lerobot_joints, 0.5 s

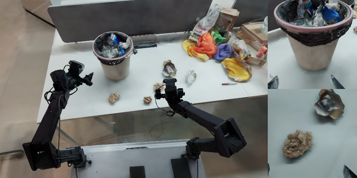R joints 23 72 34 3 22 15, 355 -214 117, 82 -3 -57, -3 -100 0, 88. L joints 2 73 58 -6 29 11, 406 241 271, 83 -45 -33, -47 -88 2, 62. Camera -158 13 957, 54 -2 -84, -7 -100 -1
{"right_j1.pos": 23.3, "right_j2.pos": 71.9, "right_j3.pos": 34.1, "right_j4.pos": 2.9, "right_j5.pos": 21.7, "right_j6.pos": 15.4, "right_grip.pos": 100, "left_j1.pos": 1.7, "left_j2.pos": 73.0, "left_j3.pos": 57.6, "left_j4.pos": -5.5, "left_j5.pos": 29.3, "left_j6.pos": 11.2, "left_grip.pos": 71}

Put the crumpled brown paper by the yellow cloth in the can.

{"right_j1.pos": 24.2, "right_j2.pos": 86.0, "right_j3.pos": 49.1, "right_j4.pos": -9.1, "right_j5.pos": 21.7, "right_j6.pos": 21.4, "right_grip.pos": 100, "left_j1.pos": 0.4, "left_j2.pos": 88.7, "left_j3.pos": 84.6, "left_j4.pos": -26.2, "left_j5.pos": 35.2, "left_j6.pos": 19.7, "left_grip.pos": 58}
